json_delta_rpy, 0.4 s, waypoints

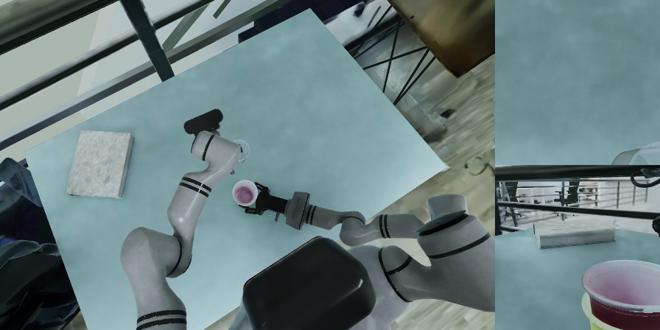R 282 -56 29, 72 60 -34, 64 -77 1, 63. L 422 -73 73, 23 -18 -96, -17 -97 14, 24. Camera 167 14 855, 24 -14 -96, -52 -86 0

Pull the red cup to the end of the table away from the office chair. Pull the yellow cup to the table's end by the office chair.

{"right": {"position": {"x": -21.9, "y": -19.0, "z": 0.6}, "rotation": {"roll": 0.4, "pitch": 0.6, "yaw": 0.0}, "grip": 1.00}, "left": {"position": {"x": -0.7, "y": 1.9, "z": 29.9}, "rotation": {"roll": -0.5, "pitch": -1.0, "yaw": -1.0}}}
